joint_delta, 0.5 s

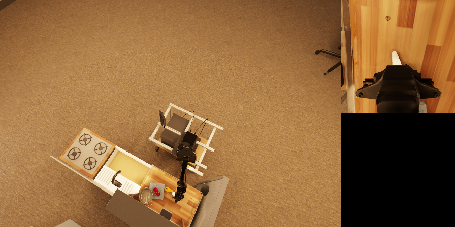R joints 20 19 29 5 42 -81, 285 94 21, 1 0 -100, 99 12 1, 21. Camera 331 63 1338, -39 -21 -90, -47 88 0

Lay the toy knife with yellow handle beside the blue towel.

R501519506502481504479
